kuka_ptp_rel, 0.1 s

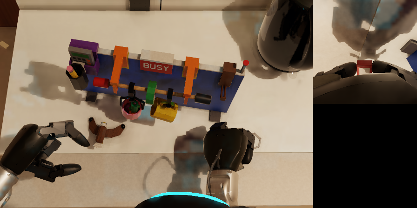R joints -30 -29 86 7 -80 78 20, 296 -134 34, 29 -36 -89, 91 39 14, 22, tips -30 69 126, -26 99 122, -56 44 54. L joints 27 57 8 -13 -22 -26 -13, 201 169 184, 0 -89 -46, 90 -20 39, 33, tips 7 66 131, 5 107 135, 43 41 59. Camera 16 30 871, 40 2 -92, 10 -100 2

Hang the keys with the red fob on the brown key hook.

R: PTP_REL {A1 2.89, A2 -0.79, A3 -1.62, A4 2.40, A5 -7.16, A6 -0.71, A7 -2.05}
R: GRIP(7.4)
L: GRIP(29.7)
